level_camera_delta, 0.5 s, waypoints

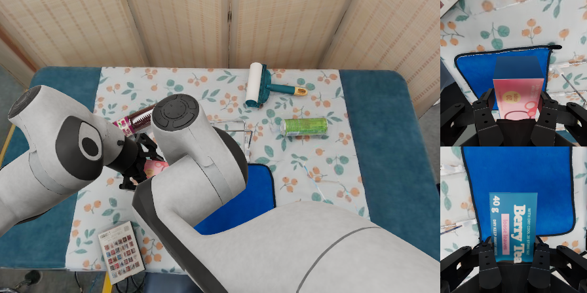R -67 668 199, 0 100 0, -16 0 -99, 42. L -167 658 212, 43 90 -7, 15 1 99, 55. Camera 853, -1 92 39, 100 1 0

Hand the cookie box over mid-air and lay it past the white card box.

R500500501500500500460 L503507504501500500451
